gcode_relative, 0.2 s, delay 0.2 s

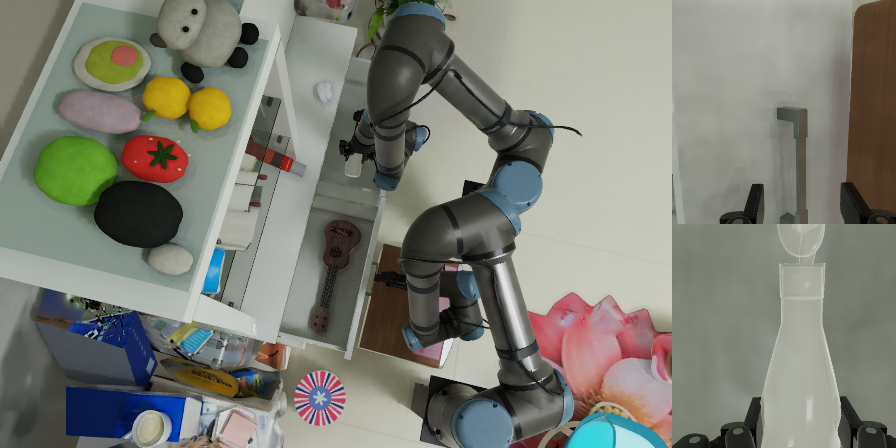R 418 -448 162, 16 7 -98, -98 -11 -17, 50. L 239 -48 213, 71 0 -71, -71 0 -71, 54. Camera 331 201 1658, 6 -26 -96, -97 -23 0

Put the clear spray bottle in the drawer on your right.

T1 G91 G1 X-0.5 Y0.7 Z0.4 A0.1 B0.3 C0.3 S10.6
T2 G91 G1 X0.0 Y0.0 Z0.0 A0.0 B0.0 C0.0 S54.2
